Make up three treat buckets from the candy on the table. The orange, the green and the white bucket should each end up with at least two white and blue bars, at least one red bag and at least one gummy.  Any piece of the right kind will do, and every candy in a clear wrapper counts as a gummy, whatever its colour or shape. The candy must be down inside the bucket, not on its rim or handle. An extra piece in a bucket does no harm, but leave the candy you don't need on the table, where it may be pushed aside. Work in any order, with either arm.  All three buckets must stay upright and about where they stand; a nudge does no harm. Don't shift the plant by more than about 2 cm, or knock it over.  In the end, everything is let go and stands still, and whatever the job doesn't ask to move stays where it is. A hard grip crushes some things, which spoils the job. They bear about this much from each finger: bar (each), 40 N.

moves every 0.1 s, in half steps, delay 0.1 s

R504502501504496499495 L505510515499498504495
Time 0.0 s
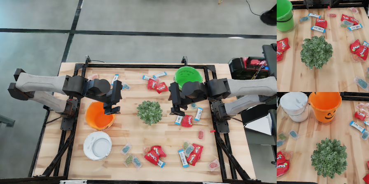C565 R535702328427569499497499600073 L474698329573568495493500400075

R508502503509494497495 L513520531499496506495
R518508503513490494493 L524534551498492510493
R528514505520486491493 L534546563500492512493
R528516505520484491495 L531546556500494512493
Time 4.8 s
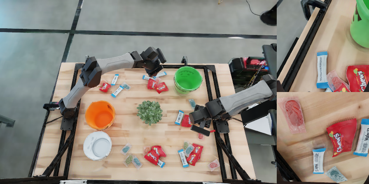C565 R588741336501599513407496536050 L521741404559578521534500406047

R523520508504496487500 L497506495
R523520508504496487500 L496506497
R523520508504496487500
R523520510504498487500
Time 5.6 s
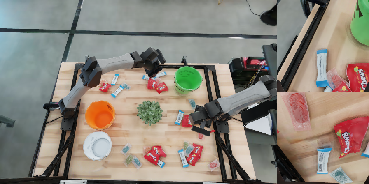C565 R591743337506599515406500535050 L520742403558579521534499406047

L502496500
L502496500
L502496500
L502496500
L502496500
L502496500
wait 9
R498508487500506498500 L513508506500500502500
R496516475501512496500 L526518513
R497530473501518496500 L538540517
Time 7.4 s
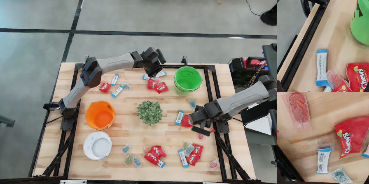C565 R590745337508598516406502535050 L522742404558579521534499406047

R498538475500520498500 L536564514500500502500
R503550484500518500500 L529576511
R512558492498512498500 L525572510
R513550496499508496500 L521554508
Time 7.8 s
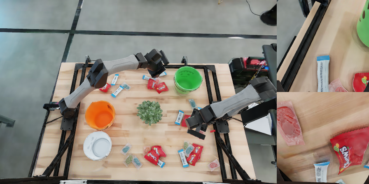C565 R589751334508598517409500541050 L525751406557580520534499406047

R513538498499506496500 L523536510
R507524495 L521534510
R507518495 L515542507
R505514495 L508542503
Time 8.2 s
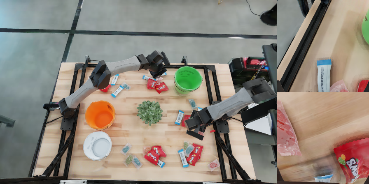C565 R590758335509598517409501542050 L528755408558579521534499406047

R505514497 L502542498
R505512497498502498495 L498542498497500506495
R505512495496502497495 L498540498497500506495
R509510495497502495493 L499540496497500506493
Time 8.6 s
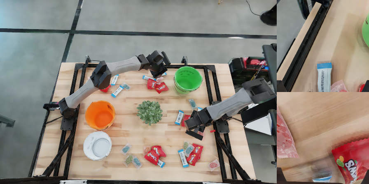C565 R590758335508598518410499543046 L530755408559578521534499406040

R509510495497502495495 L495542495497500508493
R509510494497500495493 L493540495497498508495
R509510494497502495493 L489538496499498508493
R509512495497502495495 L489538496498500510493
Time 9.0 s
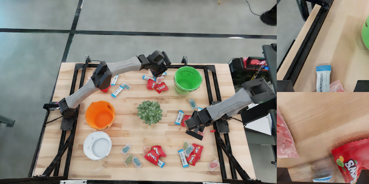C565 R590758335508598518410499543038 L531755408560577521535499406031

R509512495497502495493 L487540496498500510493
R509512495497502495493 L487536496499500508493
R509512494497502495495 L487534494497502508495
R509512494497502495493 L487532492497502508493
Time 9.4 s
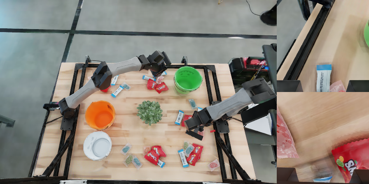C565 R590758335508598518410499543026 L531755409559577522536499407021

R509510495495502495493 L487532492497502508495
R509512495495502495495 L487532492497502508495
R509512494497500495493 L487532492497502508506
R509510494495502495495 L487532492497502508500
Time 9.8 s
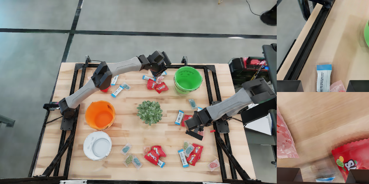C565 R590758335508598518410499543022 L531755409559577522536500407020

R509510494495502495495 L487532492497502508500
R498500489493502505506 L491516492497502506500
R484490485489500516500 L495500495500502502500
R479468482488500520500 L498472498500502498500
R475446479486502520500 L502446498503502492500
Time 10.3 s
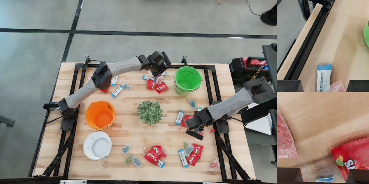C565 R588757334502599516410495543022 L531755409559577522536500407020

R479432480489502514500 L506418501506502489500
R472422477490502512500 L508392503509502485500
R470442476490502512500 L510394504509502485500
R473466479490502512500 L510394504509500485500
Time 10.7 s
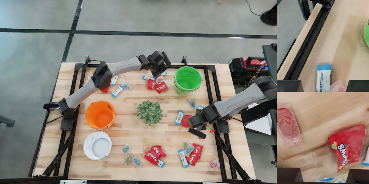C565 R588749334501599515410494543022 L530755409559578522536500407020

R483482483492502509500 L511396504509500483500
R487484483493502507500 L513396504509500483500
R487484483493502507500 L513396504509500483500
R487484483493502507500 L515396505509502483500
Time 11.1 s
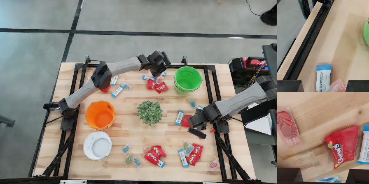C565 R587747334499599514410493543022 L530755409558578522536500407020

R488488486493502507500 L515400505509502483500
R494492491 L513412504507502485506
R499496496 L510436502506502489495
L506468501503500494494
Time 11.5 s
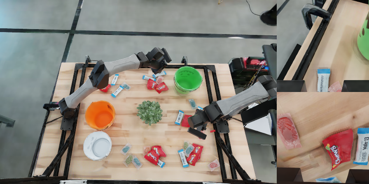C565 R586745332497599511411492544022 L531743410563573525536501407005

R500500500 L500500500500500500496
L500500500500500500495
hold
hold
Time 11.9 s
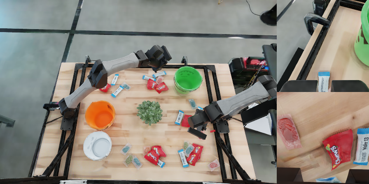C565 R586745332496599511411492544022 L532741410564572525536501407000

L490506496498500502540
L483512493497500506540
L470514487495500507540
L464510486495500507518
L464504486497500508500
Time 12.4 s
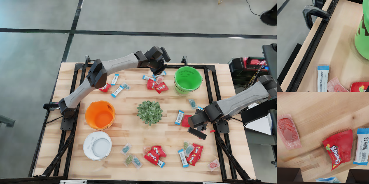C565 R586745332496599511411492544022 L527744407560576523536500407050

L471496491
L476494496500500502500
L478496496
L482498497498500502500
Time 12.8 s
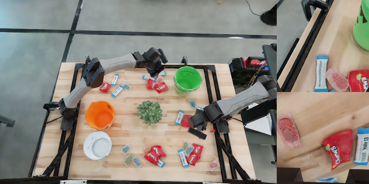C565 R586745332496599511411492544022 L523743405559578522535500406050

L482500497
L488502500
L486502498
L486500498498500500500
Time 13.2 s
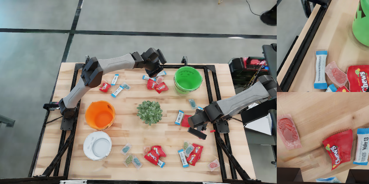C565 R586745332496599511411492544022 L521744404558579522535500406050

L488498498
L496496501
L497498504
hold
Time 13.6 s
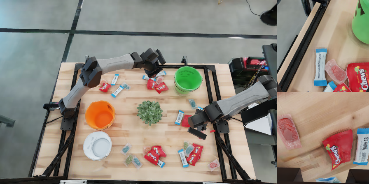C565 R586745332496599511411492544022 L520743403557579522535500406050

hold
hold
hold
L499498504
L499498504
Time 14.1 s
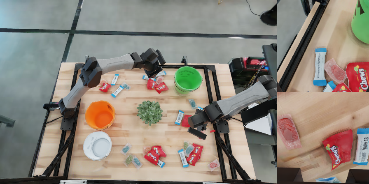C565 R586745332496599511411492544022 L519744403557579521535499406050

L499498504
hold
hold
hold
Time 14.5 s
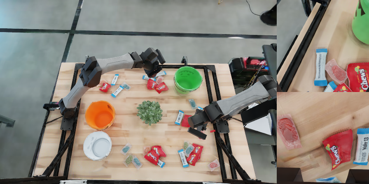C565 R586745332496599511411492544022 L519743403558579521535499406050

hold
L508508512500502502495
L516518523499506504495
L527536531499506504500
L535568533499506504500
L523604518496504510500
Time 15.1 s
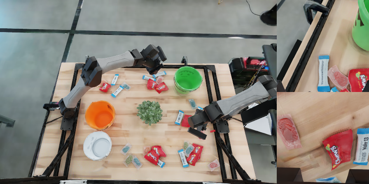C565 R586745332496599511411492544022 L524740408561576522533500406045

L519622505494504513500
L518606503494502509500
L522580504497502506500
L522560504
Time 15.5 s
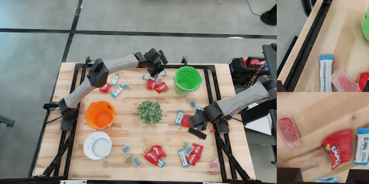C565 R586745332496599511411492544022 L525754409557580519533499406045

L524552504
L516548501
L511550498
L507548495497502504495
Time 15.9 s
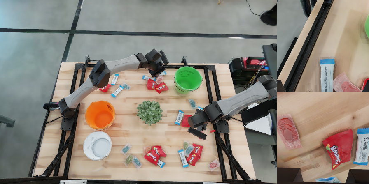C565 R586745332496599511411492544022 L526755410558579520533499406045

L509544495499502504495
L507544495497502504493
L503546494497502506493
L503542494497500506493
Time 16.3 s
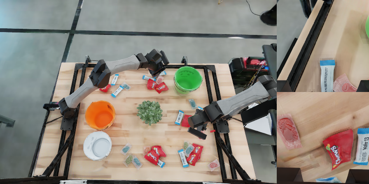C565 R586745332497599511411492544022 L527757410558579519533499405030

L501530494499500504493
L497526495499500504493
L492526497499500506493
L492526497499500506495
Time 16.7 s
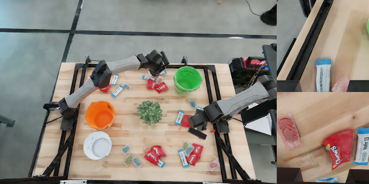C565 R586745332497599511411492544022 L528757411559578520532499405022

L492526497499500506493
L492524497499500506495
L492526497497500506495
L496508497499498504506
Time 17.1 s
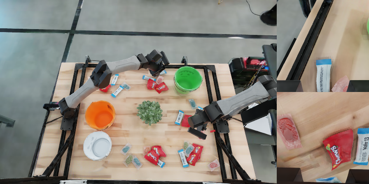C565 R586745332497599511411492544022 L528757411559578520532499405021

L498492500502498500500
L502466502503498496500
L506440503506500491500
L509412506508500487500
L511384506511500484500
L511386508511498484500
L511388508511498484500
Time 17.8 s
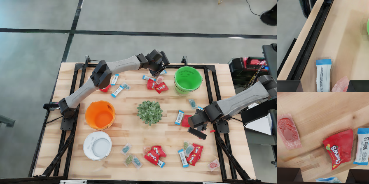C565 R586745332497599511411492544022 L528756411559578520532499405021

L509396506511498486500
L507408505508500487500
L508414503508500487500
L508414503508500487500
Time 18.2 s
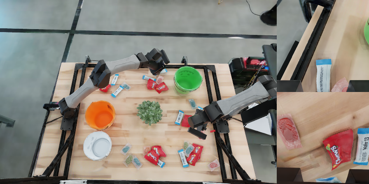C565 R586745332497599511411492544022 L529753411561577521532500405021

L506420503508500489500
L504436503506500491500
L502464500
L498494498
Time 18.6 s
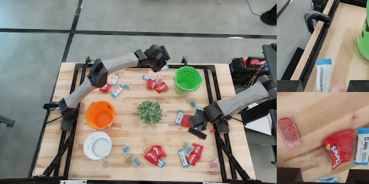C565 R586745332497599511411492544022 L530741412566572523532501405021

L496514497
L496518497
L498512498
L500510500
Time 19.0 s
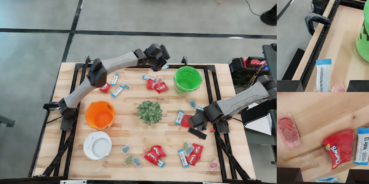C565 R586745332497599511411492544022 L530741412565572523532501405021

L500510500
L500508500
L500508500
L500508500
L500508500
L500508500
L500508500
L500508500
L500508500
L500508500
L500508500
R486480498497502508500 L497486491
R470462497496504513500 L493466484500500498500
R461440503493508519500 L476458463498500502500
R451426512492510523500 L459446444495500503500
R452418520492512525500 L455422435496500501500
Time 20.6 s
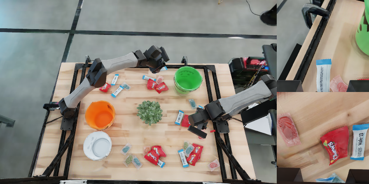C565 R584739333493599510413489548022 L525746407560578520531500405021

R463440514493506517500 L471410454501500494500
R468438521493508515500 L473406457502498490500
R472432532494510513500 L464418449500498490500
R469418539491514517500 L458426440499496492500
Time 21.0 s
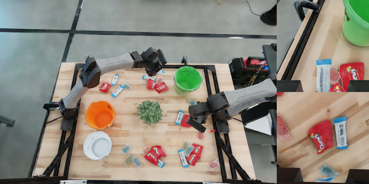C565 R582732338489599509417486554022 L520738400560578518530500404021

R467434525491508517500 L472434452499496492500
R469440529489506516500 L474428451500496490500
R473440538488508512500 L467428447500496490500
R471428550487510514500 L458428438500496490500
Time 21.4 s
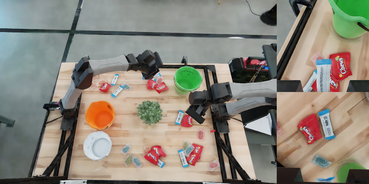C565 R580723344485599508424483562022 L514734391559579517529499404021

R468446531490502512500 L475432455502498488500
R468462533488502512500 L474434453502498488500
R470468543484504509500 L465440447502496490500
R465460559482510511500 L453442435499496494500
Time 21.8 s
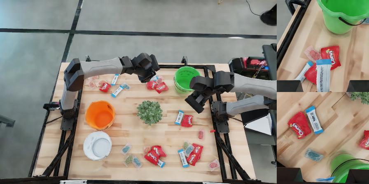C565 R578715353481598506430482569022 L509729382560578517528499404021

R461470562481508513500 L454436429499496492500
R459484560477506516500 L452436429497496491500
R461496560475506516500 L447442430497494495500
R465494538481502515500 L462458453497494495500
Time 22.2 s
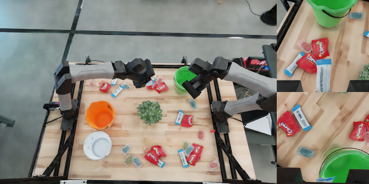C565 R576713365478598498440488579022 L501722369560578515527498404021

R468508533481502517500 L462464453499494496500
R469520535478506519500 L453468445498494498500
R471532548476512518500 L443464431496496499500
R476526532481506513500 L460462448497496495500
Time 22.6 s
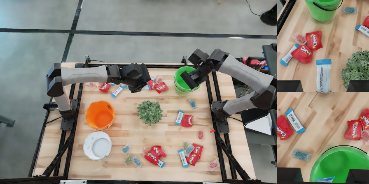C565 R574716372473596491447493584021 L495720360558580515526498403021

R478536521479506515500 L460464450497494495500
R479548517477508516500 L452470447496492497500
R482566519471514513500 L441476431496494501500
R488556508474510510500 L458474448496494497500
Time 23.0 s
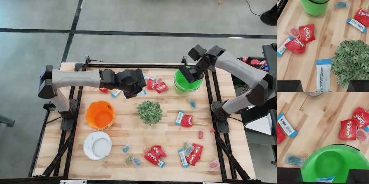C565 R573723377466593485453497588021 L489717350557581513525498403021

R485554503478508510500 L460474450497494495500
R481556503480508513500 L452478447496492497500
R483568503478510510500 L441480433494494501500
R488554498481508507500 L456478448494494499500
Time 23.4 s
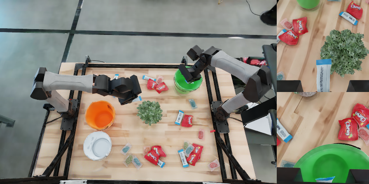C565 R572730379462590480457502590021 L484716342556582513525498403021

R489548496485504505500 L458478450494492497500
R486544502491504506500 L452484447496492499500
R487552502493504507500 L443486433494494501500
R492544499491504503500 L458484450494492499500
